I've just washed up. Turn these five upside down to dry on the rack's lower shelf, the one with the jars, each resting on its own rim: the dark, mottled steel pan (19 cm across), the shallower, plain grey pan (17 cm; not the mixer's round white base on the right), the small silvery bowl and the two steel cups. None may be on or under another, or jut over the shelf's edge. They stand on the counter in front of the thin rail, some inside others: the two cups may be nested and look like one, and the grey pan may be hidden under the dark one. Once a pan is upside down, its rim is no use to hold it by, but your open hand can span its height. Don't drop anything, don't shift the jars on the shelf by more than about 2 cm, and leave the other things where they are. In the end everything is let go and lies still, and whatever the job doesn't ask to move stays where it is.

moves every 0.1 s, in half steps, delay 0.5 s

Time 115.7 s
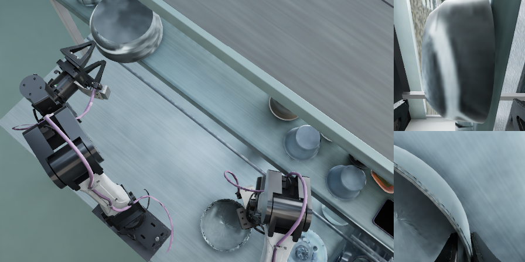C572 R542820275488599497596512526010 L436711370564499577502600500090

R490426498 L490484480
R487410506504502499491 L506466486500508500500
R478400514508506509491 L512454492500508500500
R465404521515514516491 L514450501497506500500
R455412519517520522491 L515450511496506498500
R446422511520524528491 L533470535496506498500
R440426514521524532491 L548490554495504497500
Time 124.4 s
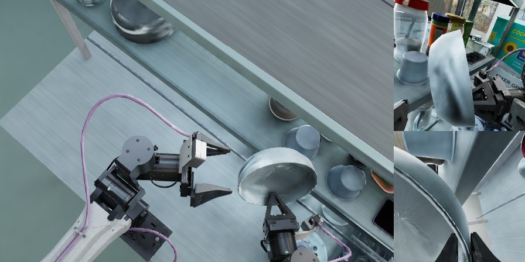C572 R544716280494525597506597476010 L516687288600506497498471404090

R514442509523506487491
R509450508519504488491
R505462506516502491491
R503474503512500492491
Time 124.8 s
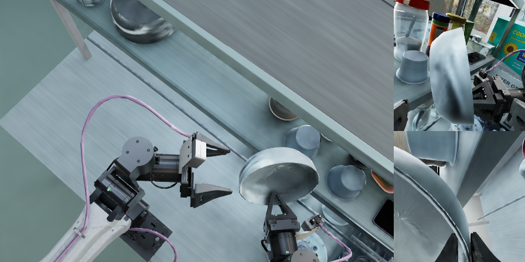C572 R545715281495524597506597477010 L516687288600506497499470405090

R500484503509500495491
R499492501
R499496501
hold
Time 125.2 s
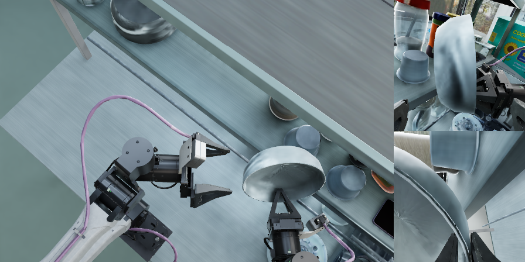C572 R547710282499517598509598483010 L516688288600506497499470404090

hold
hold
hold
L517502501503500500500
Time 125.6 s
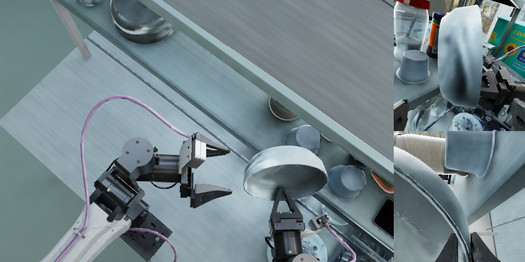C572 R547708282500513599511598487010 L516688288600506497499470404090

L534504502504498502500
L547506504
L547508514501492501500
L538502522503490500500
L530498522503490497500
